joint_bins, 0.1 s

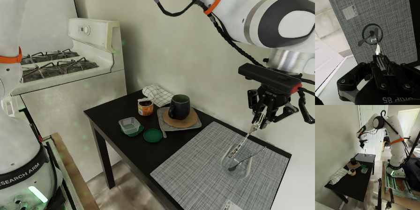R joints -26 30 -8 -90 3 119 -15, 579 -366 206, -3 0 -100, 33 94 -1, 24. Camera 88 -437 497, 57 63 -52, 75 -67 1

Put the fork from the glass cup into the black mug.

131 125 128 129 126 125 131 0
